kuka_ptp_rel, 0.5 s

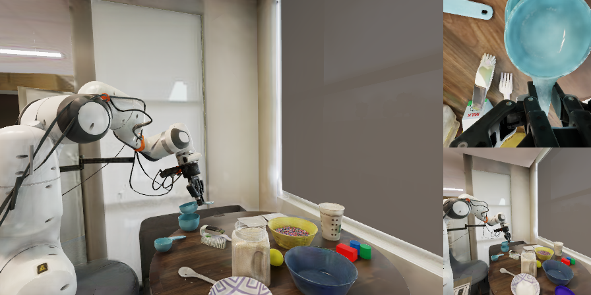R joints 22 0 17 -112 -21 109 88, 475 282 123, 19 -27 -95, 66 74 -8, 22. Camera 160 -561 407, 44 89 -6, 90 -45 -2

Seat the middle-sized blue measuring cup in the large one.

PTP_REL {A1 -0.18, A2 1.72, A3 -0.63, A4 -2.38, A5 0.56, A6 3.99, A7 -0.13}
GRIP(0.0)
